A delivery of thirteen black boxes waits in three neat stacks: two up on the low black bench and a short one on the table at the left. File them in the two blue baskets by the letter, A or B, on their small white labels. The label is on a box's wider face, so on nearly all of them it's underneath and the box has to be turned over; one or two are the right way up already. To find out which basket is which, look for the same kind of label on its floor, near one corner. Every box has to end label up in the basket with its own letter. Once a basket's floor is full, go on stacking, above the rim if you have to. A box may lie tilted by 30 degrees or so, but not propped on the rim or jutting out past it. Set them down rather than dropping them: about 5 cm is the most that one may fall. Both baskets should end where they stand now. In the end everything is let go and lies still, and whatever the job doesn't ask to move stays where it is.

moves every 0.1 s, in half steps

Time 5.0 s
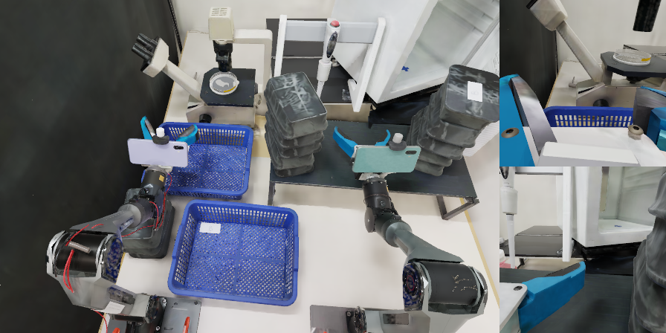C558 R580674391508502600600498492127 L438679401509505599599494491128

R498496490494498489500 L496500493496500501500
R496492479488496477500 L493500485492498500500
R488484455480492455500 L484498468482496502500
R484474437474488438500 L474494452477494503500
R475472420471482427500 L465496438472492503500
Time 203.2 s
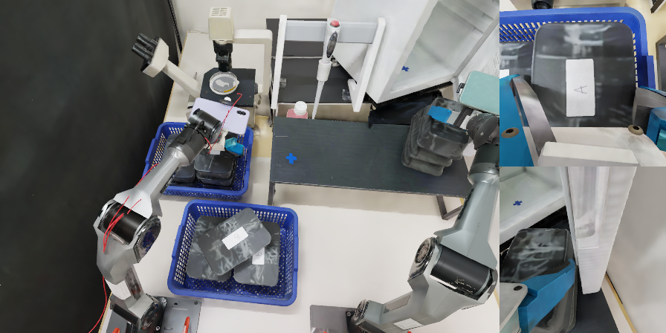C558 R634655383536560571589501454093 L472694388505586550600500490126

R421428489510496515490 L493452496504498496500
R377422491517494525490 L480432483504492484500
R349416492524492529490 L464416471504486473500
R334418492530492535490 L457416455501480462500
R334424489530492538490 L458424442498478456500
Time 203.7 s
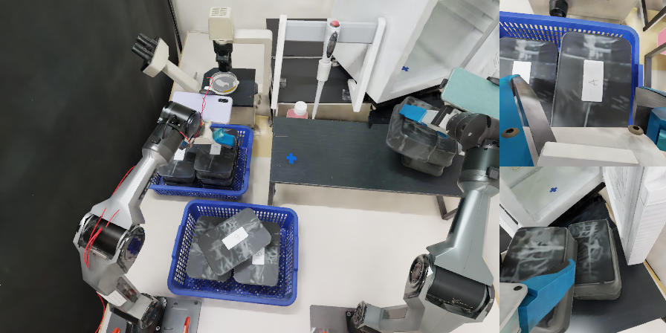C558 R607651378520565574589520459092 L466681383512584553599486501126

R336432482529492542490 L472436434497478452500
R336438476526492545490 L487440431497480449500
R337442469522490549490 L509438433498482445500
R340444463522490552490 L526436436501482442500
R340448461518490559490 L546434439501484442500
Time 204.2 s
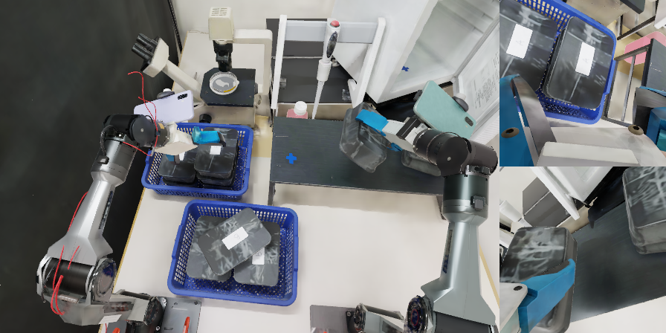C558 R573650369493564576579550465092 L464669369533578554586452517126

R340450461515490562490 L559432443502484441500
R343444466512488568490 L563430450501482439500
R344440470511486572490 L562428451499480438500
R347434476509486576490 L557426450498480436500
R351432477508486578490 L550424449497480438500
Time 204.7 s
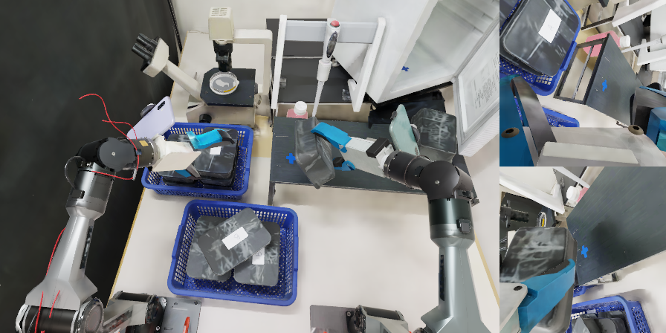C558 R539651358455557569552579468092 L475658357553562558559424528126

R357430475504488579490 L546422447497480438500
R361430470502488578490 L542422446495482436500
R370430467498490576490 L540420447495484436500
R379432466495492574490 L542420449495486436500
R409434478495496559490 L545428460495488445500
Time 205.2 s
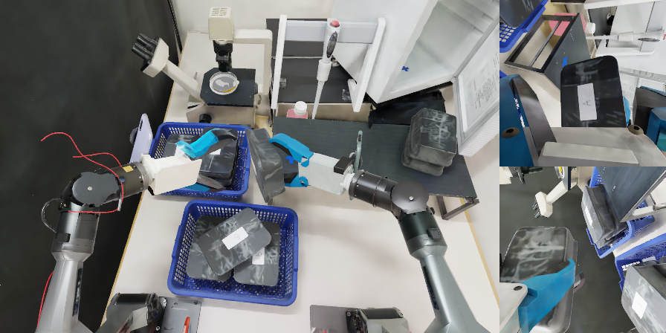C558 R508648346423533555512592462092 L484645345568540562521409536126

R438438489498500545490 L546436473495490451500
R473444505503506528490 L535456490497492466500
R497452517507510515490 L527470498498496479500
R510458524509510508490 L516480504500496489500
R513460524509510506490 L509482503501496493500
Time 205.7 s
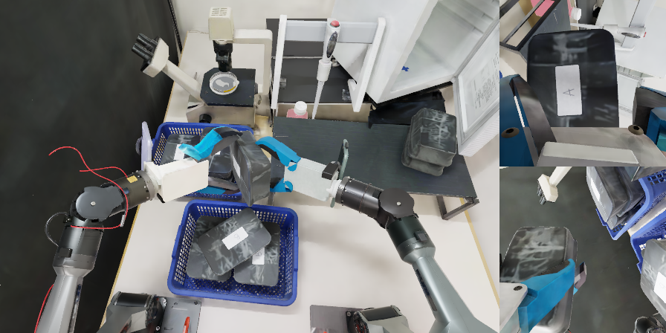C558 R501646343418525552501591459092 L490640342571531563505408539126

R513462521509510506490 L504486504501496493500
R513462524509510506490 L499488504
R512464520507508504490 L499490504
R507470513506506503490 L500488503
R506480506504504501490 L500488503
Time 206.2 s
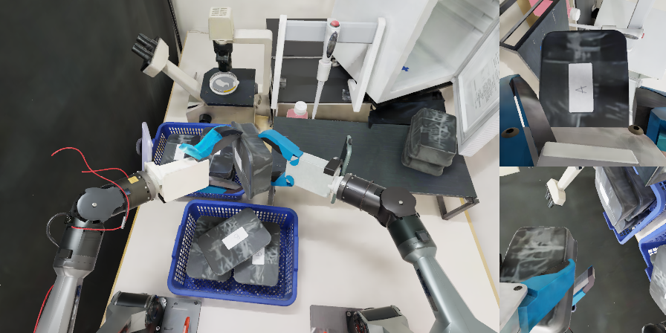C558 R502642346420522555498592462092 L490639342571530564504408539126

R504492501 L500490503
L500496500
hold
hold
hold
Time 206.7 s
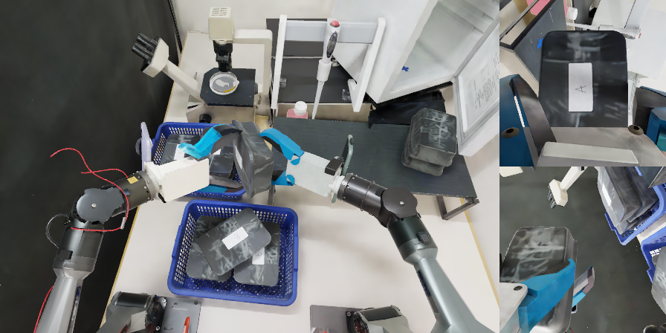C558 R502641346420521556498593462092 L490638342571528564502408538126

hold
L509502503500504500500
L514504506501506499500
L524504510503508497500
L531506511501508496500
L536510515500506497500
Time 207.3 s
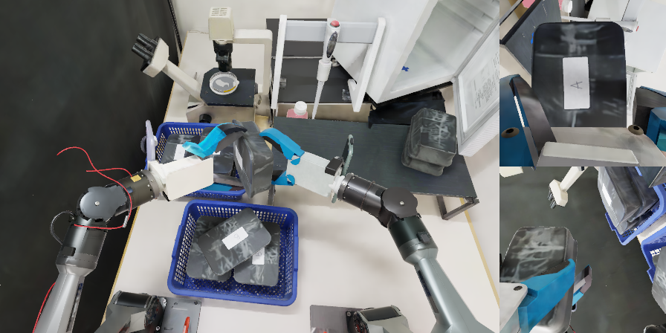C558 R502641346420521556498593462092 L493637342574525563501407536126

L536512515
L530512515
L524512512
L514514511
L506514508
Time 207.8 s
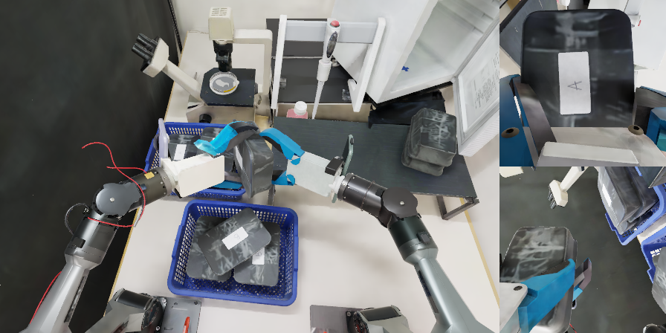C558 R502641346420521556498593462092 L499638344575524562501406535126

L501512507
L503512506
L501512504
L501512504
L501510504
L501506501
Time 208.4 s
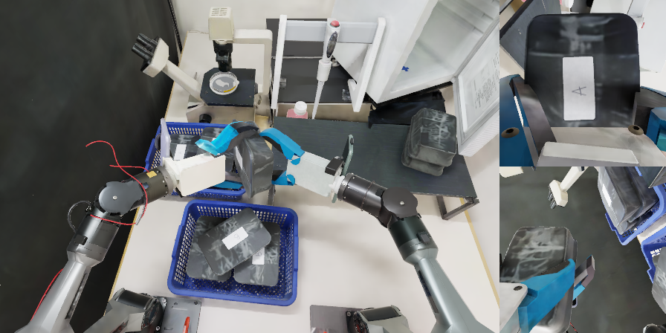C558 R502641346420521556498593462092 L499639345575525561502407537126

hold
hold
L500498500500500500475
L500498500500502500475
L501500499500502500483
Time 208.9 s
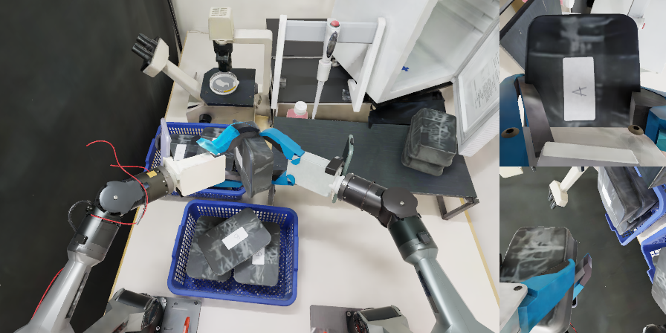C558 R502641346420521556498593462092 L499639345575526561502407537119

L501500499500502500483
L503500497500502500483
hold
hold
hold
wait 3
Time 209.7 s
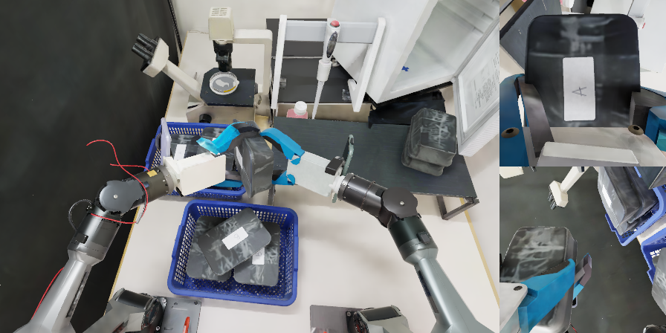C558 R503641346420521557498593462092 L499639346575526561502407537119

R500500500500500500517
R499500499500500500517
R500500500500500500512
R499502501 L496494504
L496494504
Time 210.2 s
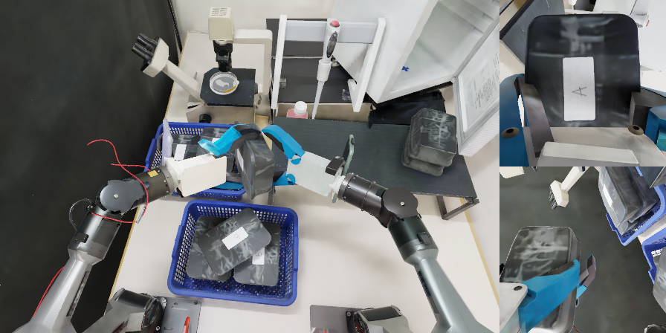C558 R503641346420521557497593462108 L499640345576527560503407538119

L496494504
L496494504
R510504501 L496494504
R523506503 L496494504
R538496487514494486500 L492496503507500507490
R546486467529488473500 L486498500516502515490
R531480446549480453500 L483502500533510538490
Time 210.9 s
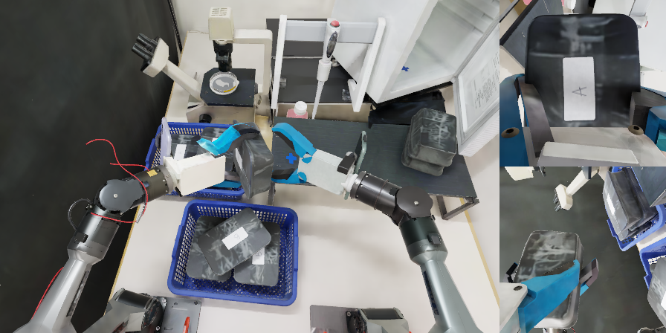C558 R509638345421521558504596471108 L498640346574528561507406534119

R512480433560476439500 L484504499547516558490
R498490434564474431500 L484504502557522570490
R497500441564476429500 L486508506562524577490
R492514451561474426500 L486514509562524580490
R490524459559474426500 L486514511560526581490
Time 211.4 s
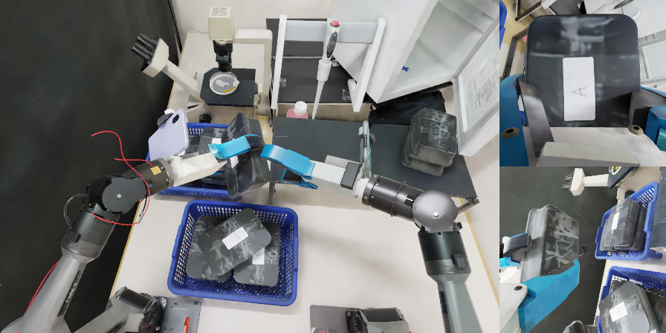C558 R509634334422530555544589514108 L495640346569536563549413496119

R488534469557472427500 L482512516559526583490
R488538480557474430500 L479512516559526583490
R489536489559472434500 L476512516557528584490
R487532493560470436500 L476510519556530586490
R489528494562466437500 L476508521557530587490
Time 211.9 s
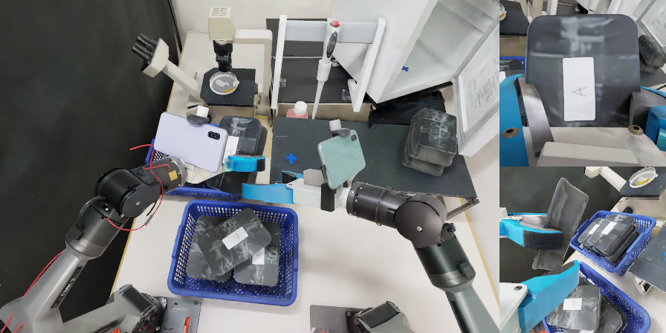C558 R504639326427545551568542560108 L492643348558547566581468451119

R490526496562464437500 L476504521556530589490
R494528500559464440500 L475502523555528587490
R496528501556464440500 L473498524552526587490
R500524506546472450500 L478496523542520572490
R503522508536480460500 L480494520533516558490
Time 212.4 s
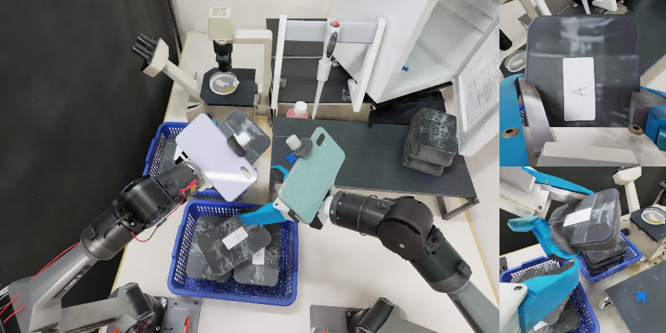C558 R501642322431552551556493583108 L489644351545553572570529435119

R506520511522490474500 L485494516522508535490
R507516513513496484500 L489494511514504520490
R507514513507498490500 L492494509507502510490
R506514511503500491500 L493498507506502508490
R504512510503500491500 L493498507504500507490
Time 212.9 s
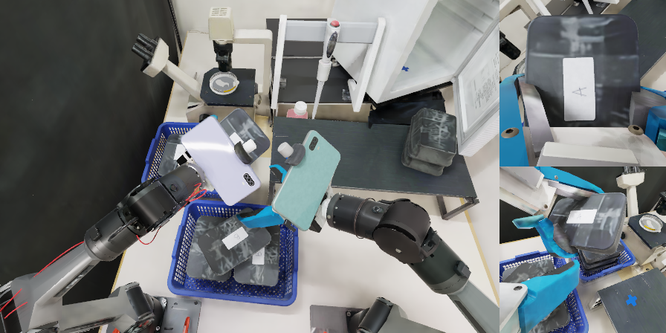C558 R501643323432553552552485584108 L488643352542553573565539435119

R504512510501500493500 L494498506504500507490
R503510508 L494498506503500506490
R503506506 L496500504
R501502504
R503502503
